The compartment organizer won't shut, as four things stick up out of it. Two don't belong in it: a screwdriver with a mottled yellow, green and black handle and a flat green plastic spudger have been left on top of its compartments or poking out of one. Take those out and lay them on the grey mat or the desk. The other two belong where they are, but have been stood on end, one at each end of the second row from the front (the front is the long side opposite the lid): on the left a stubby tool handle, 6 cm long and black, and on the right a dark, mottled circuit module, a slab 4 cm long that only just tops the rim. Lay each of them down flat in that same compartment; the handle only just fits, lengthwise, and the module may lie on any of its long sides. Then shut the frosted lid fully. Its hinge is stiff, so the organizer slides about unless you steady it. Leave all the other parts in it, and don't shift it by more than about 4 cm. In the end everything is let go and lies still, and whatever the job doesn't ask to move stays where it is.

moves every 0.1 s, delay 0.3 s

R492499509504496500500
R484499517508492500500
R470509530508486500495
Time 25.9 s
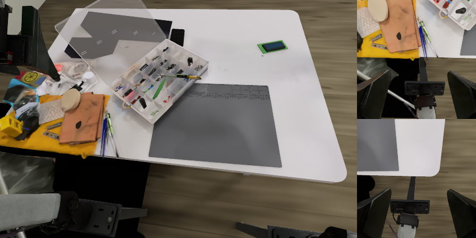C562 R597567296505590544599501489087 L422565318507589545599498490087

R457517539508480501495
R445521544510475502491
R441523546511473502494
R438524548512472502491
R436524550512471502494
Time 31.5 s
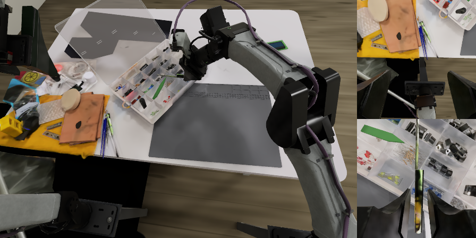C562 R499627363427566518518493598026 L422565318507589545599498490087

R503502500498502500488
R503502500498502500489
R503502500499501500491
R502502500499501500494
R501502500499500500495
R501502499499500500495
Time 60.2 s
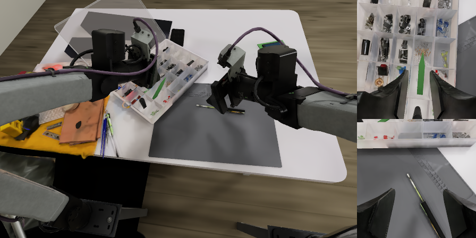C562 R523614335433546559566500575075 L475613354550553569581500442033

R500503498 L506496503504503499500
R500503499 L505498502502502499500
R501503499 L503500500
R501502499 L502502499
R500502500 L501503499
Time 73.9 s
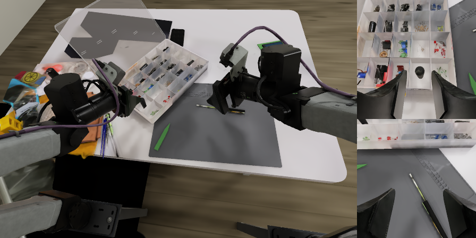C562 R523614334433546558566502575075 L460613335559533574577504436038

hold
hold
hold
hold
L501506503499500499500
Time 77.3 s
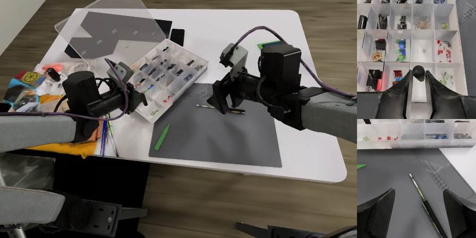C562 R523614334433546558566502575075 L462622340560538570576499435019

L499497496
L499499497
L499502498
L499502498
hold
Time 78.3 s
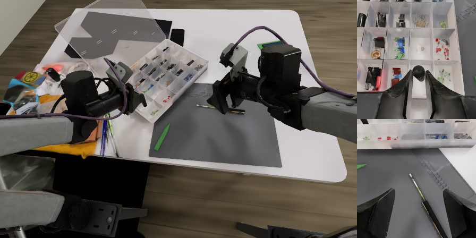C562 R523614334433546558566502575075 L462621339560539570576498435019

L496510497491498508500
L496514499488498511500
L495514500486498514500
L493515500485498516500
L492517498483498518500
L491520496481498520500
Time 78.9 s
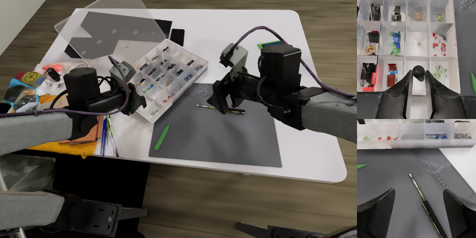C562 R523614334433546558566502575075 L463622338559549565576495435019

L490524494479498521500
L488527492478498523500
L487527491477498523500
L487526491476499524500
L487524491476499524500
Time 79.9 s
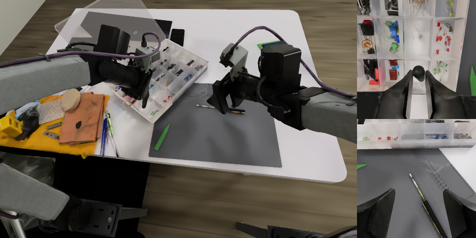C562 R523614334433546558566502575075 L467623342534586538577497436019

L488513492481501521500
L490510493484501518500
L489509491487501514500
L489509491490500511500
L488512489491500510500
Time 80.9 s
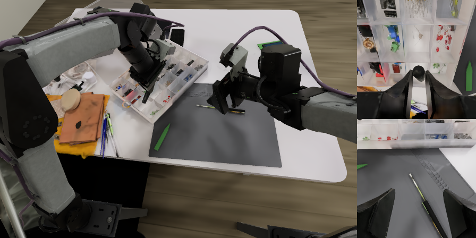C562 R523614334433546558566502575075 L470621345518596520576499435019

L491514494495500507500
L493508495497500505500
L496503497498501503500
hold
hold
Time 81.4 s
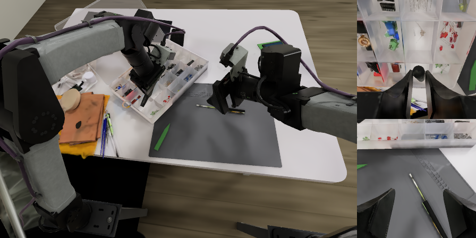C562 R523614334433546558566502575075 L467625343512598514576501435019

hold
L501499501
L501499501
hold
hold
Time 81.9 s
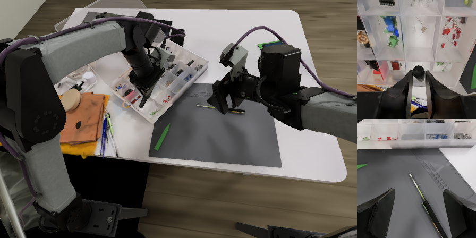C562 R523614334433546558566502575075 L467625343510599513576501435019

hold
L499504498499500500507
L496508495497499502500
L496510494496499502500
L496513494496499502500
L496512495496499502500
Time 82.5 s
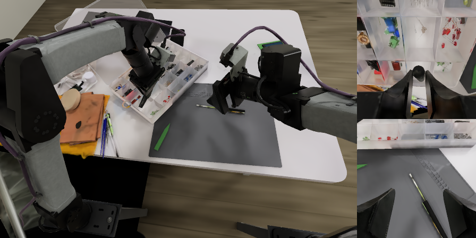C562 R523614334433546558566502575075 L467625343510599513576501435019

L496511496497499502500
L497512496497499502500
L497513497497499501500
L498512497497499501500
L498511498
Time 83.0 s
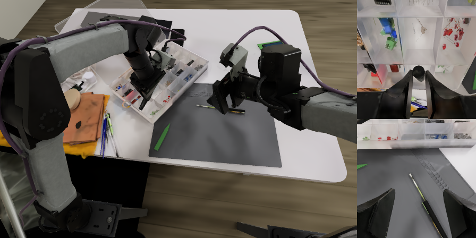C562 R523614334433546558566502575075 L466629342508599510576500435019

L498507498
L498504499
L498503499
L498503499
L498503499
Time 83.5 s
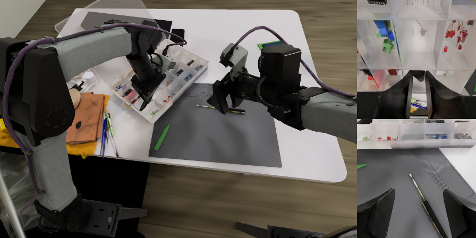C562 R523614334433546558566502575075 L466631341507599507576500435019

L499503499
L498503499
L499503499
L499502500
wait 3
R493506505501502500500 L500500501500500500514
R487513511501504499500 L500500501500500500506
R471521514500504499500 L501494502502500499500
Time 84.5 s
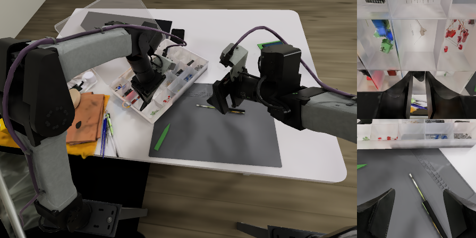C562 R523614334433546558566502575075 L466632341507600507576499435019

R457524513 L502487503503500498500
R448521515502501502500 L501483502504500498500
R447518517504501503500 L500478501504500498500
R457515521505501504500 L501470499503500498500
R465513521505502504500 L501463496502500497500
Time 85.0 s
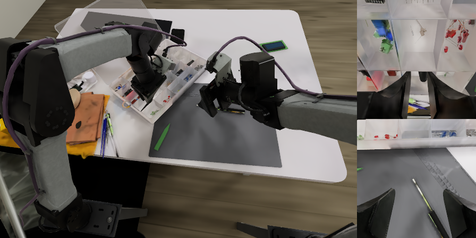C562 R512625336435551556566502575075 L466632341507600507576499435025

R475508519504502504500 L503444505507499489504
R480505517504501504500 L505427515511499482500
R486501511503501503500 L488420521515494472512
R490499506502500503500 L469422523516490466510
R492497502 L453432520516487463516
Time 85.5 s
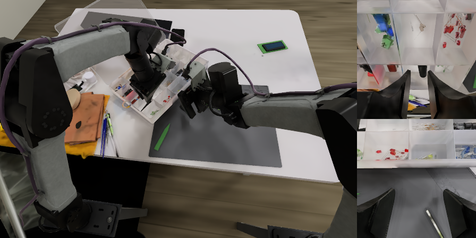C562 R500633342434549557566502575075 L466626342511599510576498435028

R492497501 L451441521517487462511
R493497501 L456445523519488460517
R493497501 L460443527522489460511
R493497501 L459441530523488459516
R493498501 L458439533524487459511
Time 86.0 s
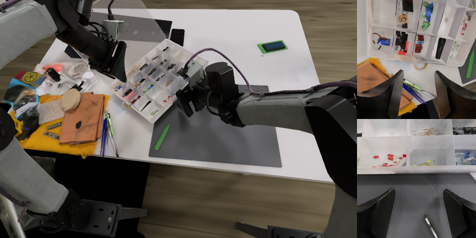C562 R499634343434548558566502575075 L442606349540586531587476456052

R494498501 L455433535526487460517
R496499501 L452427535528486462511
R498499500 L454438534527488466513
L456453530525489470507
L466475526521492474506
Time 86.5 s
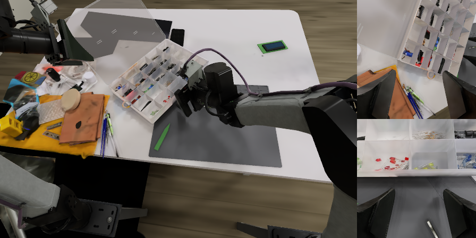C562 R497633343433547558566502575075 L417592361557554562580447472078

L472492524519494477500
L478504522516496481500
L480508519516496484500
L483500515516497489500
L486494511516498493500
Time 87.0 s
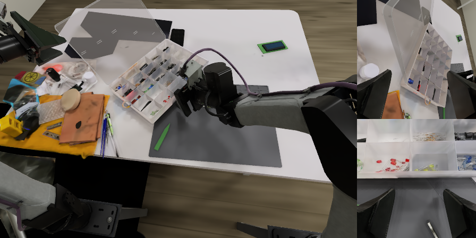C562 R497633343433546558566502575075 L400593369554524581565427479086

L491483507515500497500
L494478504514502500500
L497478501511503501500
L498483500508503502500
L499488499506503502500
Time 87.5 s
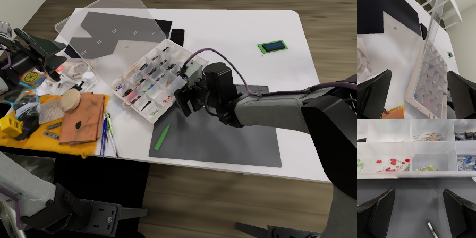C562 R497633343433546558566502575075 L395598374549509587556421476086

L499490499505504502500
L499491499505504502500
L499491499505503502500
L499491499505503502500
L499491500504502502500
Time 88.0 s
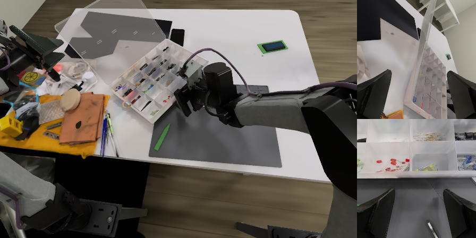C562 R497633343433546558566502575075 L395596374550507586556422473086

L499494501503501501500
L499495502
L499497502
L499499501
hold
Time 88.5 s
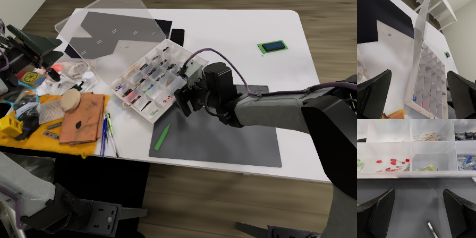C562 R497633343433546558566502575075 L395594373552504585557424469086

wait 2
R497506502499500499500 L501504507498498500500
R494512503498500498500 L502506513497497499500
R490511506 L510507520497496499500
R489508507499500498500 L516509524496496498500
R491502506500500499500 L526503528497497499500
R494498505 L530495531498497500500
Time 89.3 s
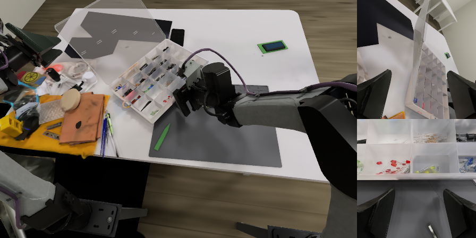C562 R495634344433546558566502575075 L394594375551503586557424468086

R498500503 L530490524499497502500
R500503502 L529489517498497504500
R501504501 L524490503497497507500
R501504501 L520483493498496512500
R501504501 L521472483501496520500
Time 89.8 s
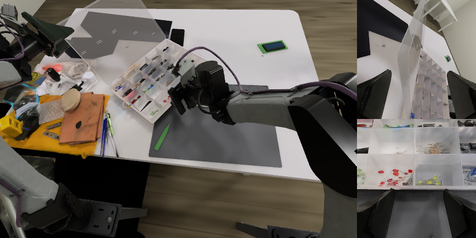C562 R492633346432545558565501576075 L406592384553503585558426466086

R501504501 L526465474503497526500
R501503501 L536470466503500532500
R500502501 L542471462504502536500
L547473457504505537500
L549475453505507537500
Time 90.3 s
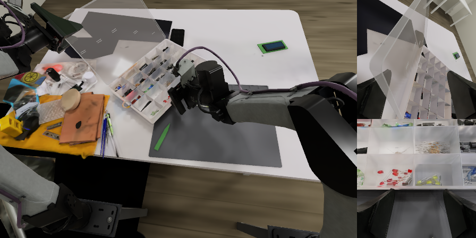C562 R492634346433546557565501576075 L414587381549515586572437470086

L549483450504509535500
L548490448502510532500
L547498447499511528500
L545504447497510526500
L543512446495510523500
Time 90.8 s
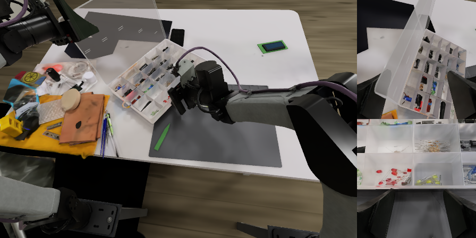C562 R492634346433547557566501575075 L432578367547531583587472461087

L541517446494509521500
L539521448494508518500
L537523451494508516500
L536524455495507513500
L535524458497506510500
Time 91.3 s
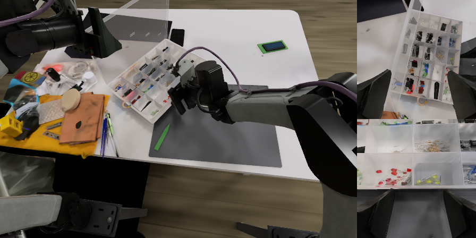C562 R492634346433547557566501575075 L452579352549545575586493449087

L532534460496506508500
L529542463496505507500
L523549469497503505500
L518552473498502504500
R500495500502499502500 L512546479499500503500
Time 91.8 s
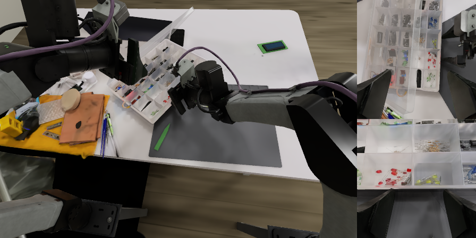C562 R492634346433547557566501575075 L469591338552556565579498438087

R500490499503499502500 L510539485501499502500
R502484497503498503500 L508533491502499502500
R505478495504498504500 L506534493502499502500
R519475484502496502500 L503531495502498502500
R532473474500495501500 L503528495502498501500
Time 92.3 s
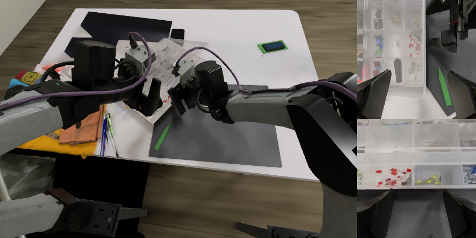C562 R492634346433547557566501575075 L475610328553562558575497434087

R546457477500496501507 L502524496503499501500
R557446487501498501507 L502523496
R556448493501499501509 L501521495502499501500
R549458491499498500505 L500519495
R533481487497497499500 L500513497
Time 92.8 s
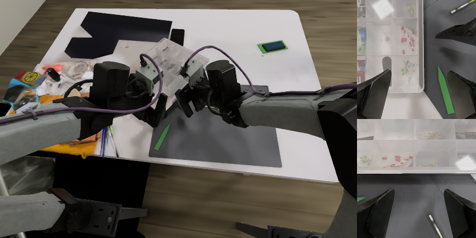C562 R503625342432546558565501576082 L477622326552563557575497434087

R523497485495497498500 L498513495
R514503485495497498500 L496513492
R510502486496497499500 L495513490498499503500
R508499487498497499500 L494513489498499503500
R507497488499497500500 L494513489498499504500
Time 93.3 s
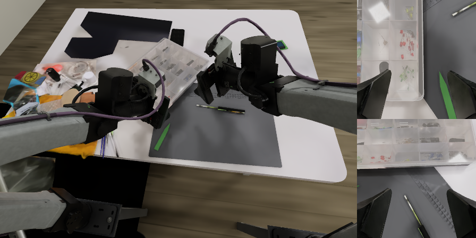C562 R515614344434545560568500574086 L478624328554560559575498434087

R507497489499497500500 L494513489497499504500
R507497489 L494512489496500504500
R506496491 L494512489495500503500
R504496494 L494512489495500503500
R501498496 L494512489495500503500
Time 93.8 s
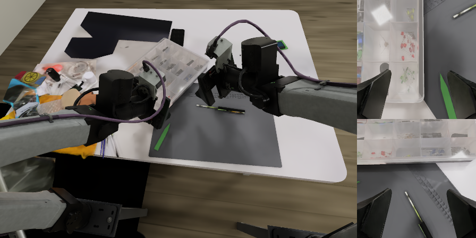C562 R516615342433546559566501575086 L479624328553558561576500435087

R500501497 L494512489495500503500
R501503499 L494512489495500503500
L494512489495500503500
L494512489494500503500
L494512488494500503500
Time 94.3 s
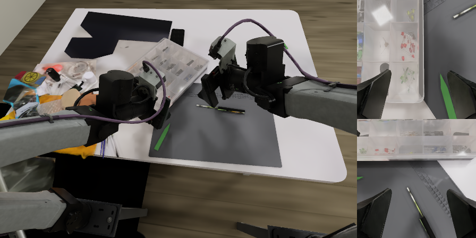C562 R517614340432546557565501576086 L479624328553558562576500435087

L491503484494501504500
L489494480493501504500
L485481476493501504500
L484469475494501503500
L486454481
L489441487501501499500
L493438494504501497500
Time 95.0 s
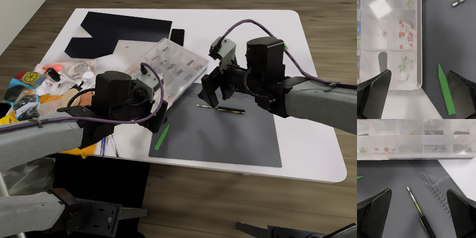C562 R517614340432546557565502576086 L475623322550565557576498435087

L494443496505501497500
L495460498503501498500
L497473500
L498479502502501498500
L500479504504501497500
